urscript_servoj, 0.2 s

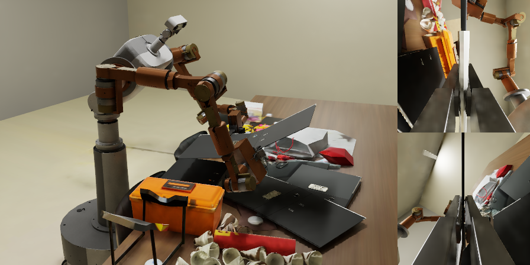R joints 46 66 -83 -69 93 -88 76, 793 -216 284, 17 98 10, 54 -1 -84, 2. L joints 24 66 -60 -98 -106 44 -10, 616 60 222, -3 -100 -1, -16 -1 99, 2. Base. Camera 1020 -1721 902, -28 90 -34, 95 30 0
servoj([0.7962, 1.1464, -1.4554, -1.2048, 1.6204, -1.5406, 1.3351]) # right
rq_move(249) # right
servoj([0.4152, 1.1586, -1.0446, -1.7133, -1.8419, 0.7712, -0.1748]) # left
rq_move(249) # left
set_base([0.000, 0.000, 0.0000])

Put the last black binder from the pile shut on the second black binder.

servoj([0.8020, 1.1378, -1.4471, -1.2218, 1.6041, -1.5562, 1.1826]) # right
rq_move(255) # right
servoj([0.4134, 1.1500, -1.0339, -1.7312, -1.8387, 0.7573, -0.2333]) # left
rq_move(255) # left
set_base([0.000, 0.000, 0.0003])
